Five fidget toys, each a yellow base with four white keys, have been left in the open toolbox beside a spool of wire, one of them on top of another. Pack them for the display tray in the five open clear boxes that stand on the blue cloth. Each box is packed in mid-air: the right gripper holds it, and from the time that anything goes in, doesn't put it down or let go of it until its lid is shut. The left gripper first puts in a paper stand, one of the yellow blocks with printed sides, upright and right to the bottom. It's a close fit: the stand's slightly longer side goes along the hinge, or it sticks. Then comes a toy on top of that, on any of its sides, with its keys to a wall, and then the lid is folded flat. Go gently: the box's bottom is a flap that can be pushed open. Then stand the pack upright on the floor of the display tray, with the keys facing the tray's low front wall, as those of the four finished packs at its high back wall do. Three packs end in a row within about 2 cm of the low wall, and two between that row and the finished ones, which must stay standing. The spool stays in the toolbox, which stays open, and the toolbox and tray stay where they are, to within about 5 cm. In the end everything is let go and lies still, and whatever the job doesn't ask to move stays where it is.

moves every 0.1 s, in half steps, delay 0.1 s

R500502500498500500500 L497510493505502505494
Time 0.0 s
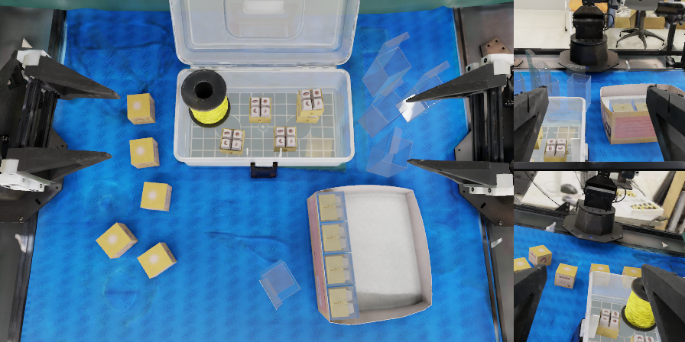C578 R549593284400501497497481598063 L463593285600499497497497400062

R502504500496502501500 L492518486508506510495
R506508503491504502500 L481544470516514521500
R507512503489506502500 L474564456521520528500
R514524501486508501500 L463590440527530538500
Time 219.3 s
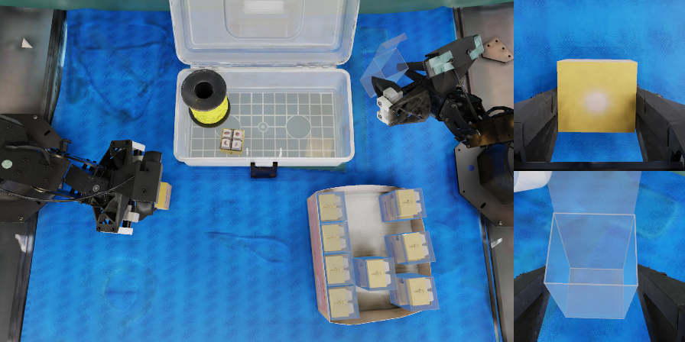C578 R567654333461555574588500547051 L457664275539592498492501400039

R512502502500502498492 L496502497500502502492
R514502503500504498492 L501494496500500500490
R514502503 L505486495
R510498502 L508462500499500496490
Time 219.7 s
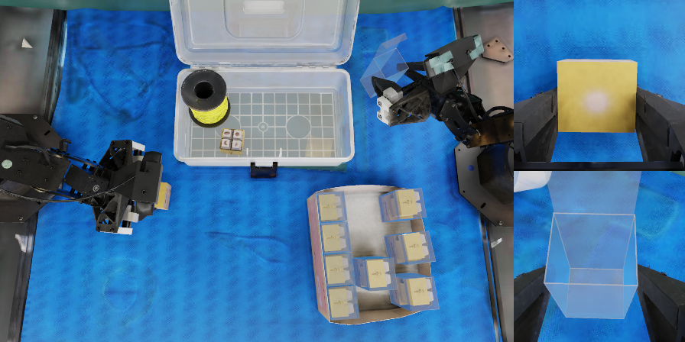C578 R567654333461555574589500547051 L457664275538593498492501400039

R506494501502502500490 L511440504497500493490
R504478503502500502490 L506424523497498493490
R498460502 L500418543494492497490
R500436502499502504490 L500422555490480498490
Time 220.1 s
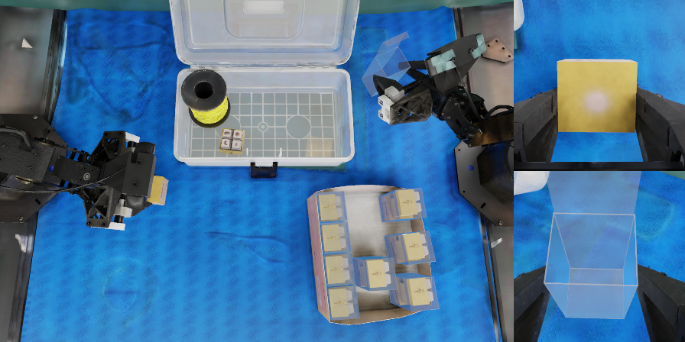C578 R567652333461554574589500547051 L457655277540592497491501400039

R500420502 L501426557484472497490
R498412498499500516490 L510432553482468499490
R495408495501498527490 L521434551480466500490
R477408483502488543490 L532434545478470500490
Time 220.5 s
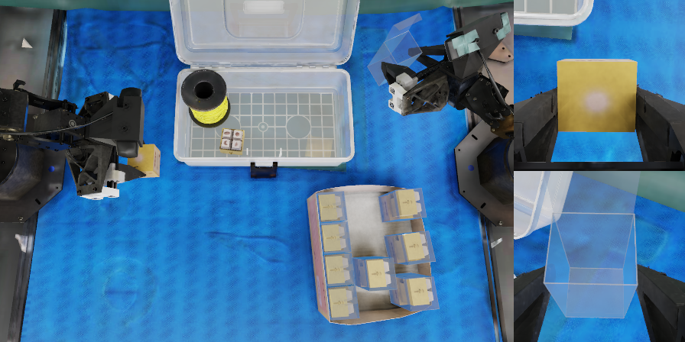C578 R566637333457551574588505548051 L457642289540592496510491401039

R461410470504478554490 L541434542478472500490
R437424447500464555490 L546438537476478499490
R418438426499454549490 L550438536476482499490
R401456410493448535490 L557440533476486497490
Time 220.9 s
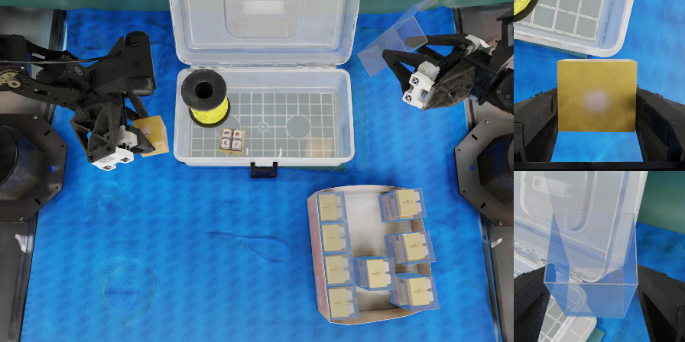C578 R556622326430532564572535560051 L464632296540591489525478406039

R391466400491446525490 L560440530476490497490
R385474399487448516490 L563440524476496497490
R382478394486448512490 L565440522476498496490
R381484396485452505490 L568440519475502493490
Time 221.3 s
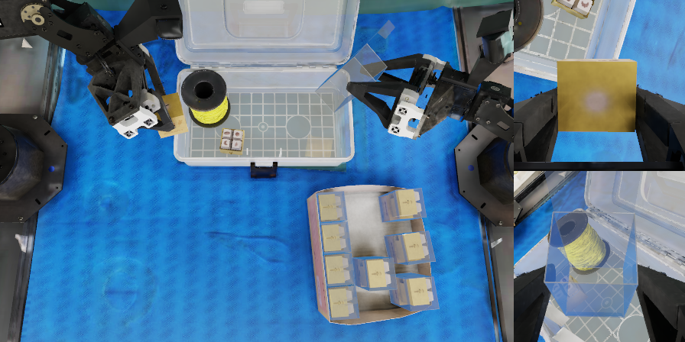C578 R537618308411526537545550574051 L474623301540589479530465411039

R382490394486454501490 L568440515475504493490
R382494394484456499490 L570438509473508491490
R382496394482456499490 L570438505473512491490
R385498399482460497490 L572438497472518489490
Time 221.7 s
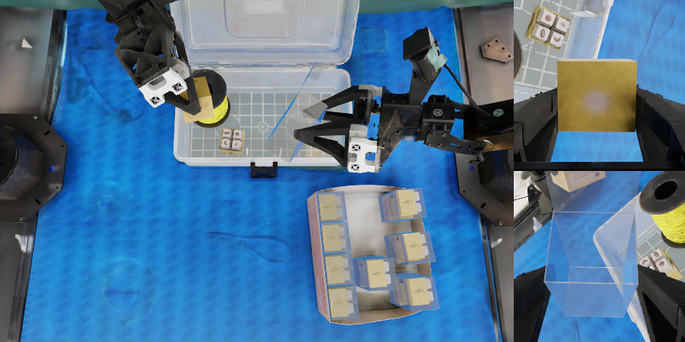C578 R516618290405529508525561575051 L485615303541584463526451417039

R387498399485462493490 L569438491470522486490
R401498410487466491490 L563440481468524486490
R414494418490470490490 L557442476468528486490
R437492443494476491490 L545448466468530486490
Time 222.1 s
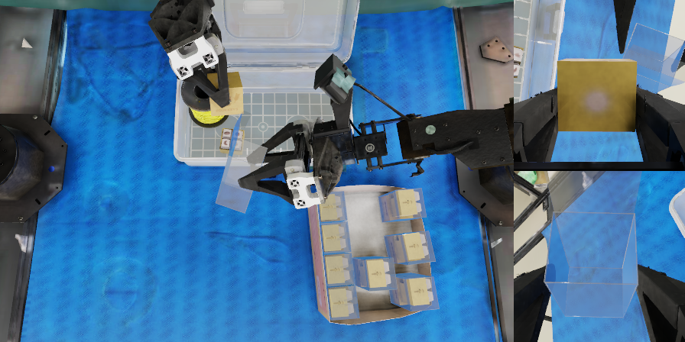C578 R498620275408536485516570570051 L496608300538573443512435425039

R456490461497482493490 L536452458468532486490
R477486479500490498490 L521458451468530488490
R488484490504494501490 L513462443469530490490
R493482495 L500468433477526492490
